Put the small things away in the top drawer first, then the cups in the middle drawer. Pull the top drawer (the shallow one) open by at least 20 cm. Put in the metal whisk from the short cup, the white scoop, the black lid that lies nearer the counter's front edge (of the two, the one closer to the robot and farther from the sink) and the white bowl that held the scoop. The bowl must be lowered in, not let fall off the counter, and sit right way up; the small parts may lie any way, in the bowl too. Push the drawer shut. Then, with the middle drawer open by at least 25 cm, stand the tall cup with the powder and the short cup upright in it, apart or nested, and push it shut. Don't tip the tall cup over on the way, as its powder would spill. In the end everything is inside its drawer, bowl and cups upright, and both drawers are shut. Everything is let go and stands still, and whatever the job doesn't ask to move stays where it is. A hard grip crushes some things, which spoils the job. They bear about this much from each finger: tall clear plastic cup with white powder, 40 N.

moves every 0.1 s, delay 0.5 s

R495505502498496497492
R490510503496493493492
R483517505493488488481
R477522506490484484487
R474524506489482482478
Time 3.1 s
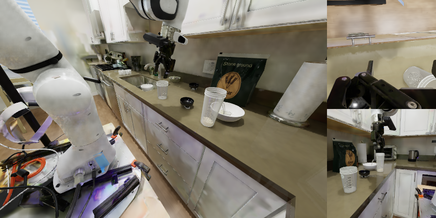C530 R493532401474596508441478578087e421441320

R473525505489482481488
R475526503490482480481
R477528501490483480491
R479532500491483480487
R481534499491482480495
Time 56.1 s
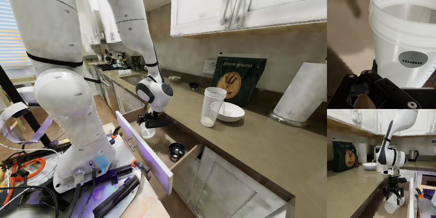C530 R466611392457586528416473454075e452449352

R502469491486493486490
R503448493491490482490
R501430494495488480490
R503421498495488479490
R507418502494489478490
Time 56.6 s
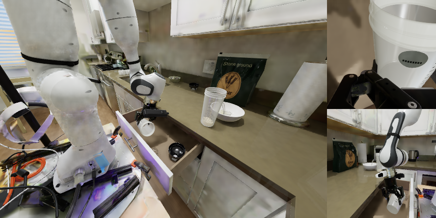C530 R465610389467594496417469454075e444447351

R515428513489492478490
R523440522485494478490
R529456530481497481490
R533469536479500483490
R533481536481502487490
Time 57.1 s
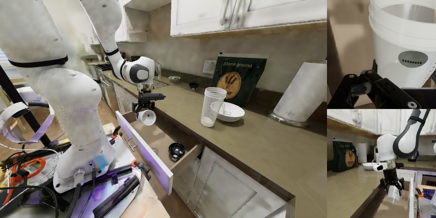C530 R466592390490598483419482444075e432441335

R534488539480503487490
R536490540479503487490
R534491538480503488490
R535490542481503487490
R536490544480503486490
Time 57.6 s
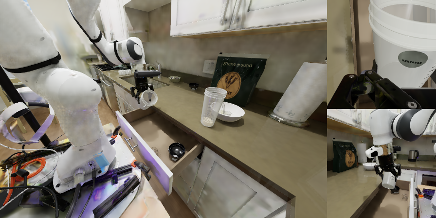C530 R471571397515594469422492438075e423441326

R533491540482502487490
R533499543482502485490
R535507544482501483490
R532510539484501484490
R534518538484501482490
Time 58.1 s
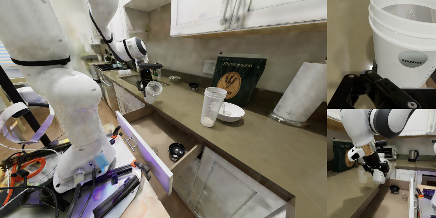C530 R480565408527583451420491441075e432443345

R535520535484501482490
R534520531486501482490
R533519525486501483490
R531517519487501484490
R526513513490501486490
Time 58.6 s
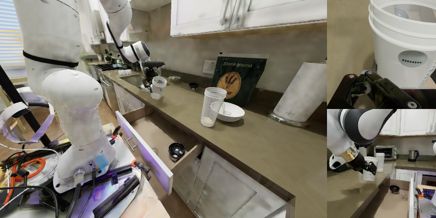C530 R489563420538568438419492441075e440451364

R520512510493501488490
R516511508495501490490
R513510506496501491490
R512510505496501492490
R512510504496500492490
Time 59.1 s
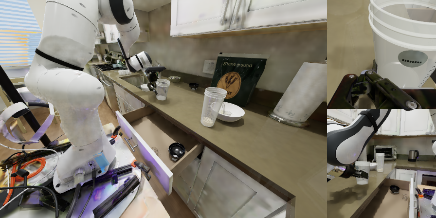C530 R497569428548552430419495441075e445463380

R512511504497500492490
R511510504497500492490
R511508504497501493490
R511505504497500493490
R510503504498500493490
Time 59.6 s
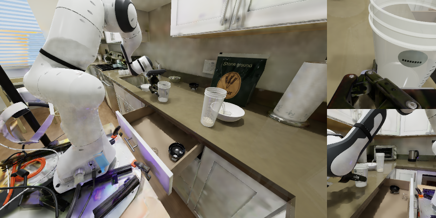C530 R500573429550548428419496441075e446469385

R510503503498500493490
R510503503498500493490
R510503503498500493490
R508503502498501494490
R505502502498501496490
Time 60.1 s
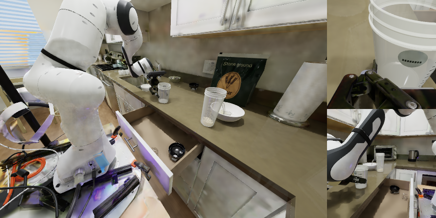C530 R500575429550547427419496441075e446471387

R502502502
R501502502
hold
hold
hold
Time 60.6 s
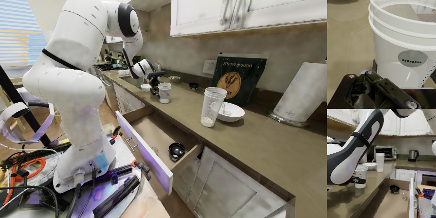C530 R502575430553543427419499441075e446473388

hold
hold
hold
hold
hold
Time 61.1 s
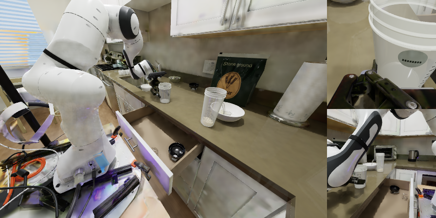C530 R503575430553541426419500442075e446474389

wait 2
R499502500501500501514
R499501500501500501512
R499501500501500501512
R499499497500500501507
R499498495
R499497495
R499497496
R499496498
R499496498
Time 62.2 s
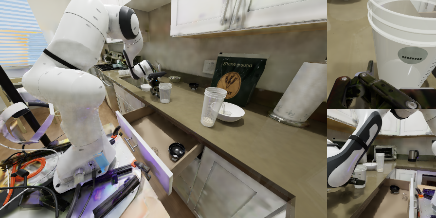C530 R503576431553543427419500441087e446474389

R498496499
R498496499
R491491510
R483486521
R477480531
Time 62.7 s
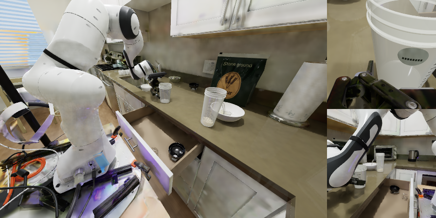C530 R503577431553542426419500442087e447474389

R473476538
R479481533
R484478530502501498492
R489474526505503496492
R493460522511505493479
R494446519517507490486
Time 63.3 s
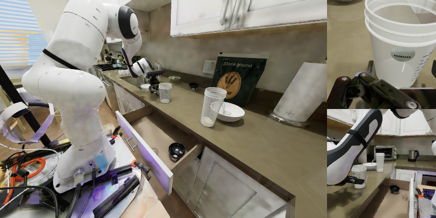C530 R499572435553543427419501442087e445474389

R497436513521508488475
R499431507523509488485
R509441497524510491479
R518453487525512494488
R530475478524512498491
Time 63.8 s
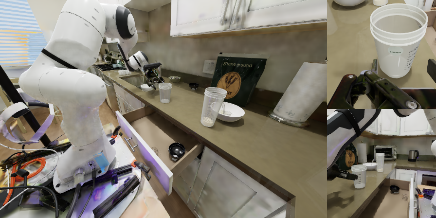C530 R493563443554545429419506442076e441473390

R538490471522512501500
R535500472518510502500
R534505471517509503500
R533507473517509504500
R532507474516508505500
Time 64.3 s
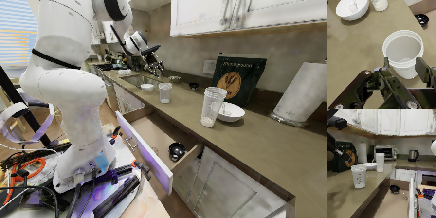C530 R495538446552560439415532459044e439460377

R534506473516509505500
R535505472517509505500
R534505474516508506500
R535504474516507506500
R536504474516506506500
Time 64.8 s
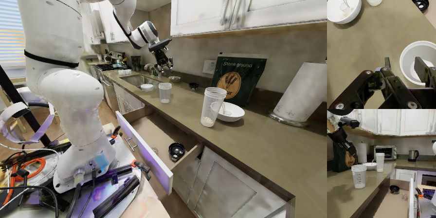C530 R508536437542574447409535476042e442452364

R535504475516505506500
R536504475516505506500
R537503475516506507500
R536503476516506506500
R538503476516506506500
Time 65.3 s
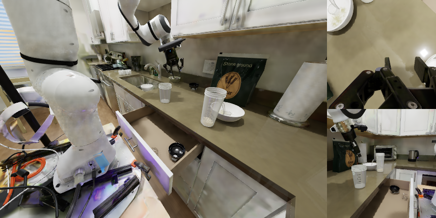C530 R523537425529587460405531498042e443447353

R539503477516505506500
R537503478515505506500
R539503478515505505500
R540503478516505505500
R540504479515505505500
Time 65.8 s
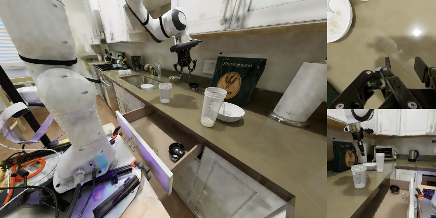C530 R537538415518595476404522515042e444445346

R542505478515505505500
R545506478515506505500
R546506480515505505500
R550506481514505504500
R552506481514505504500
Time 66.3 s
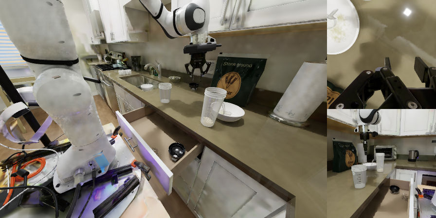C530 R548539406509599493405511528042e447445342

R552507481514505504500
R552510480512506505500
R550513478510506506500
R550514478508506507500
R542513484506503505500
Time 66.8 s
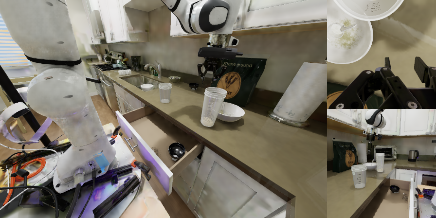C530 R561539394501599515409495541042e452446340

R541517484503503506500
R541520483501504506500
R543524480499505507500
R538522484499504506500
R538526483496506507500
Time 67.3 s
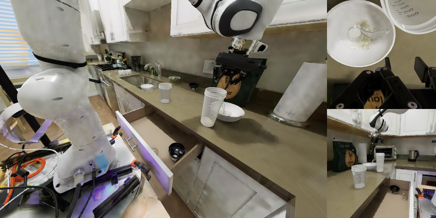C530 R576542384498595531416482551042e462450340

R537528482494507508500
R538531481492508509500
R534528484493506507500
R532528484492505507500
R528526486491504506500
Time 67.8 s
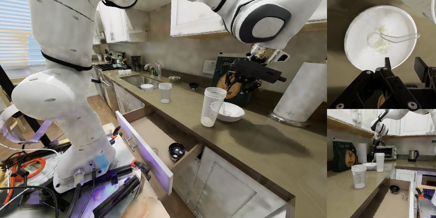C530 R586547377494594534421475556042e473457341

R525523487491503506500
R523521488491502505500
R520519489491502504500
R517517489492501504500
R515516490492501503500
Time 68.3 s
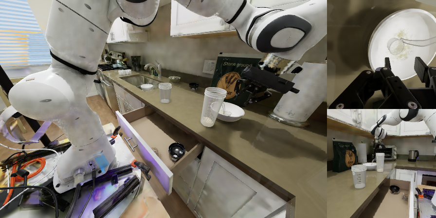C530 R595555370489595531430471565042e484466341

R513515491492500503500
R512515491492500503500
R511515492493500503500
R510513493493500502500
R509512494494499502500
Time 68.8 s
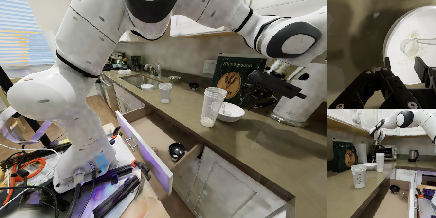C530 R601560366486595527435471570042e491475342

R506510495494499502500
R505508496495498501500
R504508496495498501500
R504508496495498501500
R504507498496498501500
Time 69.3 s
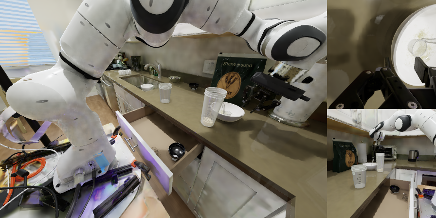C530 R603562364484596525438471573042e494480341

R505504500497499500500
R504501501
R502498501
R500497501
R499497500
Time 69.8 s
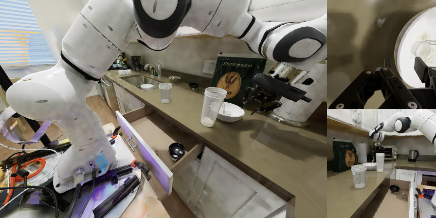C530 R603563363483596522438472573042e496482341

R498498500
R498499500
R498500500
R498500500
R498500500
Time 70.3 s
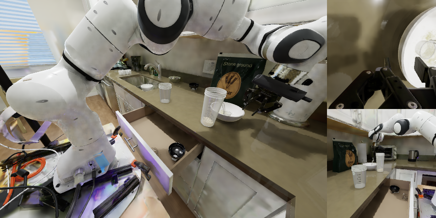C530 R605565363483597519437474573042e497485342

R498500500
R498500500
R498500500
R498500500
R498499500
R498499501
R499498501
R499498501
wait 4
